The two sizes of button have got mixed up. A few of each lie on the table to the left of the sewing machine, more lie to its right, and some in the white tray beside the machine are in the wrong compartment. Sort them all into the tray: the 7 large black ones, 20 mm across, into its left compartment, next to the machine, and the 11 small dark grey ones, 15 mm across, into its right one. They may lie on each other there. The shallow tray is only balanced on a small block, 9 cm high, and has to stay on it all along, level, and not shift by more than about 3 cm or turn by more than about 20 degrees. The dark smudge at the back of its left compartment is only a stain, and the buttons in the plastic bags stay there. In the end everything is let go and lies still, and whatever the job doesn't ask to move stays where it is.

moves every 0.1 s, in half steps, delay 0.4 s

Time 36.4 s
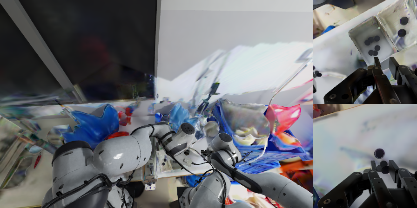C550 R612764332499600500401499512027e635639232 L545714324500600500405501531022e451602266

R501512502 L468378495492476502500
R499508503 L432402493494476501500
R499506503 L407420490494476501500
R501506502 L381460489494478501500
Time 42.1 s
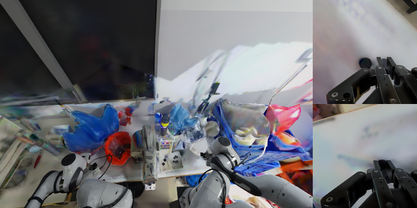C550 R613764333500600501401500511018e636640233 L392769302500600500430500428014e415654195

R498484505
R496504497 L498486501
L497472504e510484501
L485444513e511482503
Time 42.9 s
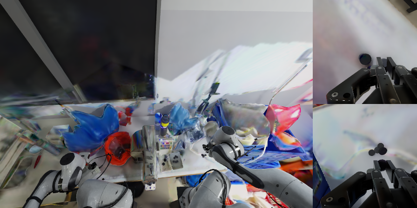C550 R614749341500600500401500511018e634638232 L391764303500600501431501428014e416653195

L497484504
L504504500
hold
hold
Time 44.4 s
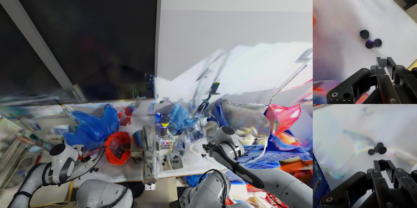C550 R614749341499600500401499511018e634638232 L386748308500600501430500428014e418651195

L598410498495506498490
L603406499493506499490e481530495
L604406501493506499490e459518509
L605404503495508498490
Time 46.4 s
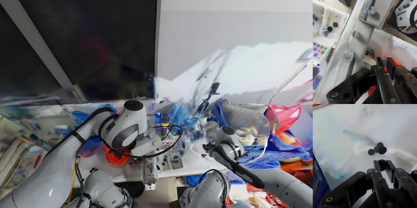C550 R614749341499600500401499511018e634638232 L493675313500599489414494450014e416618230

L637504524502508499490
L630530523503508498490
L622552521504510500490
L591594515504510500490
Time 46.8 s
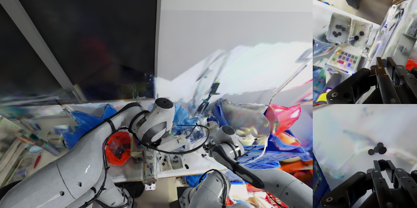C550 R614749341499600500401499511018e634638232 L521676318500600491411496455014e430607245

L563614515504508500490
L528632509505508497490
L511634503505508497490
L500638500503508498490
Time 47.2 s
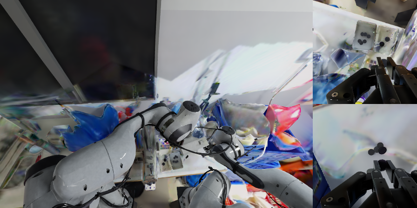C550 R614749341499600500401499511018e634638232 L545686322499600494408497462014e445603257

L500638500504508500490
L500624500504506500490
L500610500503504498490
L501582502503504498490
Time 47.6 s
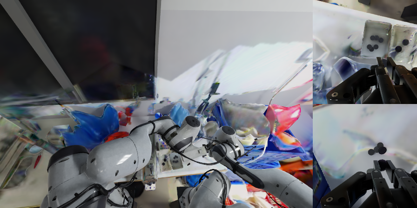C550 R614749341499600500401499511018e634638232 L548714323500600497405499468014e455603264

L501566502
L503538501
L502522499
L502508499500500500514
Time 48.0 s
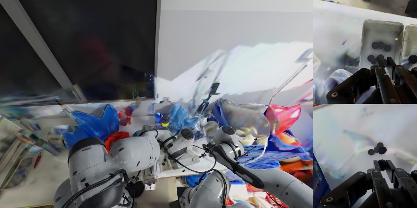C550 R614749341499600500401499511018e634638232 L547736323500600499404500472014e463604270

L502506499500500500509
L503506501500500500509
L503504501
L503492501
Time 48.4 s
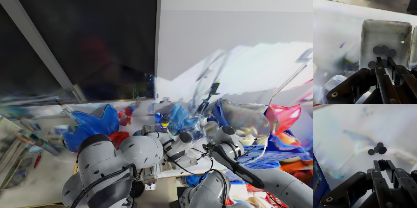C550 R614749341499600500401499511018e634638232 L547741323500600500404500472014e467605273

L503480501
L499450498
L499428498
L498418497
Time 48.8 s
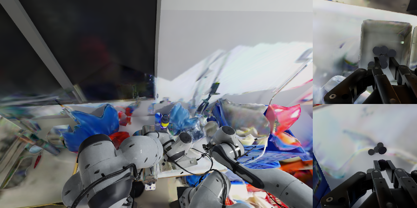C550 R614749341499600500401499511018e634638232 L547741323500600500404500472022e466604272

L500426496
L501464497
L501492497
L499510498
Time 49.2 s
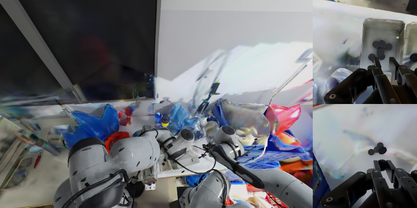C550 R614749341499600500401499511018e634638232 L547728324500600500404500472022e461603269

L502504499
hold
hold
hold
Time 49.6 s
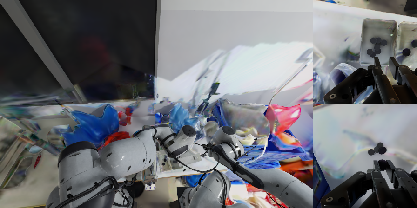C550 R614749341499600500401499511018e634638232 L547723323499600500404499472022e457603266

hold
hold
L503476501500504500505
L503450501497506499505
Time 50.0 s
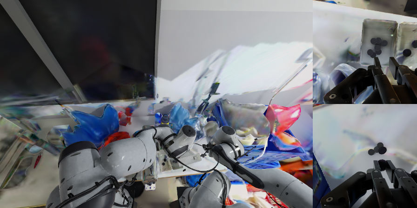C550 R614749341499600500401499511018e634638232 L547723323500600500404500472022e457603266

L502410499494508501500
L502392499491510500500
R480492493497498499490 L504376500491510500500
R460484486495498498490 L504370500491512500500
R432472474490498499490 L490368499491514500500
R421466469488496500490 L480368497489514501500
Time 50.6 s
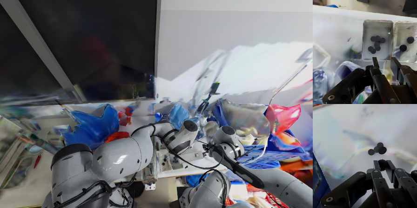C550 R614749341499600500401499511018e634638232 L548707323501600497402500478027e453602263

R404458465487496501490 L443388500488516500500
R396456462487496501490 L417402499488518500500
R391454461487494501490 L384442499490514499500
R391454461487494501490 L372466497492514498500
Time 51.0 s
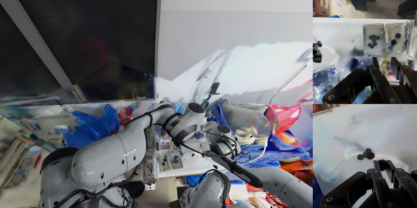C550 R602744337500600494400500508018e633636233 L547680323501600490401499488027e447602260

R389462462490496499490 L366494498495512498500
R386470465495496498490 L364500499496512497500
R383486467502496499490e516492565 L363502497496512497500
R381496473505498502490e509486573 L363502497495512498500
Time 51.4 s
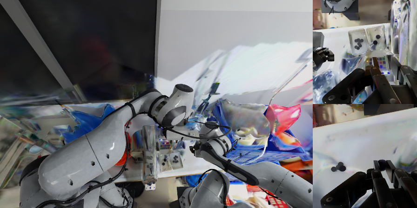C550 R579735328499599485400500504018e635635238 L525665323500598483400500500027e436604254

R380506474510498501490 L364506499495512498500
R380510474512496500490 L366508498497510499500
R396526478511498499490 L367524497499510498500
R411538484509498500490 L368536494499512498500
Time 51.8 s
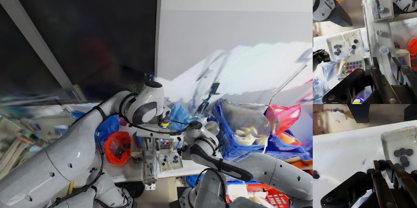C550 R555731322500599484400500501018e636632251 L497665322501598479400503509027e422610245

R448548493507500501490 L376556492502512499500
R473550497 L383568492504512500500
R494536501 L395584488506510499500
R497520502 L402596489508510498500
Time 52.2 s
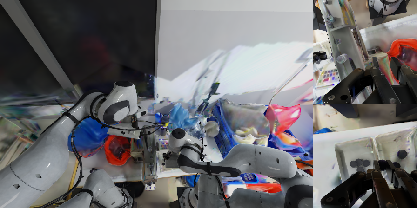C550 R533735317500600491400500498018e630624266 L469669321501597476402506517027e411618235

R499508503500500500514e503504517 L411604488511510499500
R499506503500500500510e508508514 L413606489512510500500
R498502501500500500510 L413606489512510500500
L412606490511510499500
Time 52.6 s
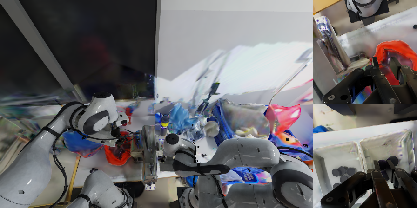C550 R530742316500600493400500498018e622618273 L447685319501598479404507526027e403630224

R501490502 L411606488511508499500
R501478502 L411606488510508501500
R505448502 L413606489510510501500e523564448
R511426499e567554469 L413606489510510501500e525558454
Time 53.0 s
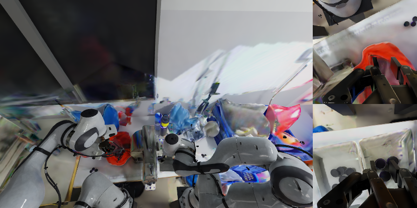C550 R530743316500600493400500498027e623619274 L430707317501599486406506534027e401645211

R512418498e566558470 L412606490511510499500
R512426498 L409606489512510500500
R505460497 L418594489510508501500
R502488499 L430584489506506503500
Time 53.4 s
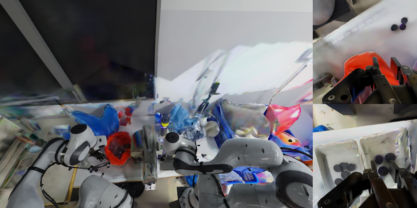C550 R530733317500600493400500499027e629623272 L413729314501600492409504541027e406656200

R499506498 L447558496504504503500
R498504501 L458544499504504503500
L477520499
Re505506504 L489506497
